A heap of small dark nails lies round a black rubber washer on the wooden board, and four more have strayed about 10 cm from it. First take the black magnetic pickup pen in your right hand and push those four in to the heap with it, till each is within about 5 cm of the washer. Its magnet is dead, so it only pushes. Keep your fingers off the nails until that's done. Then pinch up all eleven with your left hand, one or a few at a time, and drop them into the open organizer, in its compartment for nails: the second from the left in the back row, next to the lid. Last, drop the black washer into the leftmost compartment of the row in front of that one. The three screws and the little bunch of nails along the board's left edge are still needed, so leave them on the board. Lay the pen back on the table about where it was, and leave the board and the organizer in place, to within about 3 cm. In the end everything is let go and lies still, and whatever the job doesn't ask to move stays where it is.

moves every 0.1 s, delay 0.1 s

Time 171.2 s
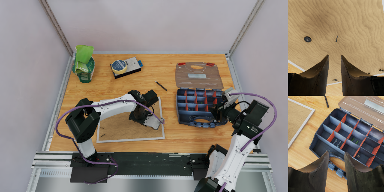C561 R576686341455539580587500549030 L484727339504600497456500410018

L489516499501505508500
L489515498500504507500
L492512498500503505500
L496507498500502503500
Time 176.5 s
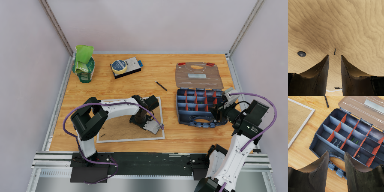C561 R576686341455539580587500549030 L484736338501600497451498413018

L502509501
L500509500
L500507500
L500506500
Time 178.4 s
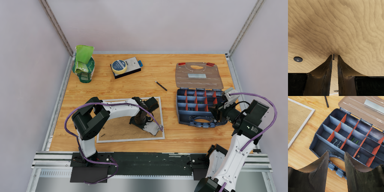C561 R576686341455539580587500549030 L483739337500600497450497414006

L501504501501499499495
L501504502
L501504503
L501504503
L501504502501499499506
L502504502
L502504502
L502504502
L502504502
L501504502
L501504503
L501504503
L499487504500493498500
L497469505499487497500
L511458512500484490500
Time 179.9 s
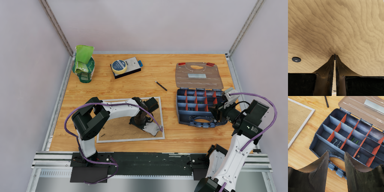C561 R576686341455539580587500549030 L483739337500600496450496413001

L525447520502481484500
L538454528505482479500
L542467528505484479500
L537480525504486482500
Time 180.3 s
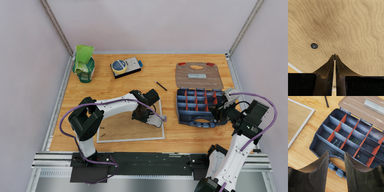C561 R576686341455539580587500549030 L490728342512599498462503408001

L541482527503485481500
L546481531503483479500
L542483529503485481500
L543481530503484480500
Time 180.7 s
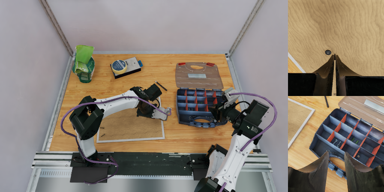C561 R576686341455539580587500549030 L499725346525597501473508404001

L545479531503483480500
L542479529503485481500
L546477530503485480500
L548476528503485478500
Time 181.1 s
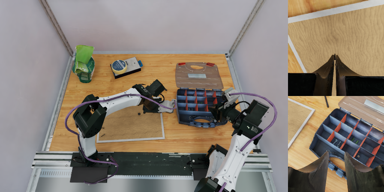C561 R576686341455539580587500549030 L508723351536593506486512402001

L545477526503486480500
L550475527503485479500
L553473527504485478500
L550473525504486479500
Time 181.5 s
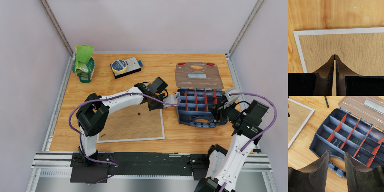C561 R576686341455539580587500549030 L517721356547588511499513401001

L550472529505485478500
L551469532506483477500
L545470531506485480500
L547468533506484478500
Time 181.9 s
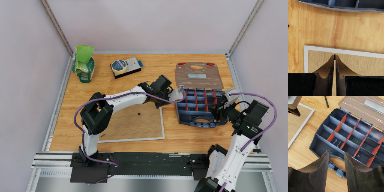C561 R576686341455539580587500549030 L528719361556581518513513402001

L549466534506483477500
L544467532506484479500
L547465533506483478500
L549463534506482477500
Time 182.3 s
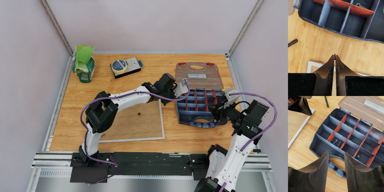C561 R576686341455539580587500549030 L537717366564573525526511404001

L544464532507484478500
L546462534507483477500
L546461534506482475500
L542460533506484477500
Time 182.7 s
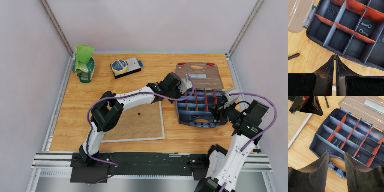C561 R576686341455539580587500549030 L547715371569564534538507408001

L545460533507483475500
L546460534507481474500
L540461530507483477500
L532476525504486483500
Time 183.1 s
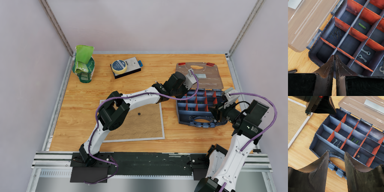C561 R576686341455539580587500549030 L558713377572554543550502413001

L521488520502489490500
L517490520501490492500
L519487521504492490500
L520482520506494489500
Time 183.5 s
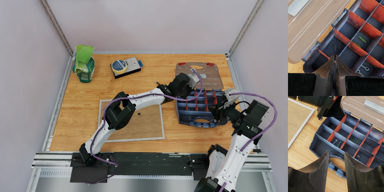C561 R576686341455539580587500549030 L563716380572551547556499417001

L522476520508495487500
L523470520509495486500
L519469517509496487500
L515471513508497489500
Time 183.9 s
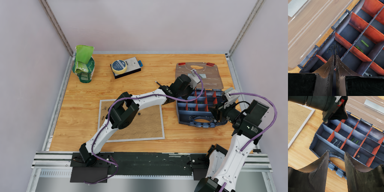C561 R576686341455539580587500549030 L566719381572550548557498418001

L512473510507498491500
L510478509506499492500
L510481507506500493500
L509482507506500493500
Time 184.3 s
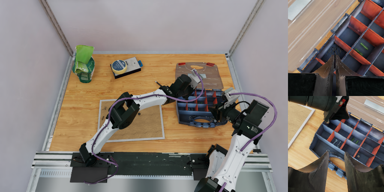C561 R576686341455539580587500549030 L567719382573548549556498417001

L509481507506500494500
L509482507506500494500
L508482507505500494500
L508483507505499494500
